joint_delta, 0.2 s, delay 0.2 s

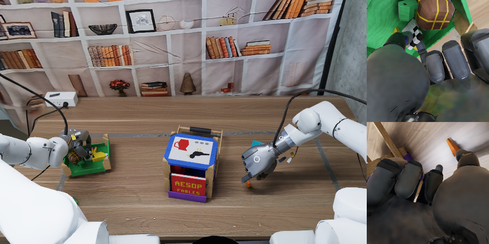R joints 4 -56 -75 -79 -113 56 -55, 480 -212 58, 34 2 -94, 7 -100 0, 33, tips -61 -143 232, -59 -185 231, -28 -136 138, -7 -141 132, 7 -152 120. L joints -42 55 153 -79 -19 3 24, 627 402 51, 5 2 -100, 96 27 5, 6, tips -58 159 216, -59 174 216, -32 148 126, -15 158 120, 5 162 111. Camera -182 47 963, 73 -2 -68, -4 -100 -1

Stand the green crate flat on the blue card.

R500500500500500500500501t500500500i500500500m500500500 L303591542403587477388494t500500500i500499500m500500500r500500500
